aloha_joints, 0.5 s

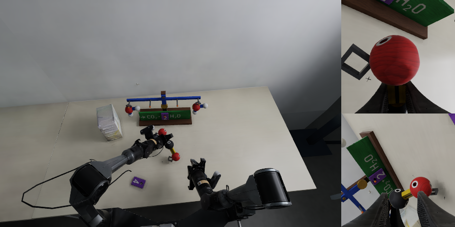R joints 88 84 -15 94 -56 88, 191 -128 117, 84 16 -52, -53 39 -75, 33. L joints -42 107 -57 -19 2 -39, 345 -9 111, 54 -45 -71, 7 -82 57, 19. Camera -87 -25 983, 56 -3 -83, -9 -100 -3
[-0.741, 1.870, -0.993, -0.326, 0.042, -0.683, 0.19, 1.533, 1.465, -0.263, 1.641, -0.983, 1.536, 0.33]

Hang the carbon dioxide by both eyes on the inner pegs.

[-0.790, 1.905, -1.149, -0.101, 0.287, -0.546, 0.00, 1.565, 1.429, -0.186, 1.670, -1.008, 1.573, 0.33]
